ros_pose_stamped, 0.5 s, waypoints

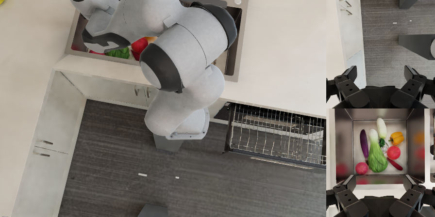R 317 -540 405, 0 -22 -97, -100 0 0, 85. L 334 242 534, 1 -1 -100, -100 2 -1, 85. Camera -6 -7 1498, 4 -21 -98, -98 -18 0
right_pose: {position: {x: 0.3170, y: -0.5403, z: 0.4050}, orientation: {x: 0.702, y: -0.703, z: 0.079, w: 0.080}}
right_gripper: {position: 0.0849}
left_pose: {position: {x: 0.3338, y: 0.2423, z: 0.5345}, orientation: {x: 0.701, y: -0.713, z: 0.007, w: 0.003}}
left_gripper: {position: 0.0849}

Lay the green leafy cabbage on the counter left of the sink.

right_pose: {position: {x: 0.3285, y: -0.6045, z: 0.2319}, orientation: {x: 0.712, y: -0.697, z: 0.082, w: 0.000}}
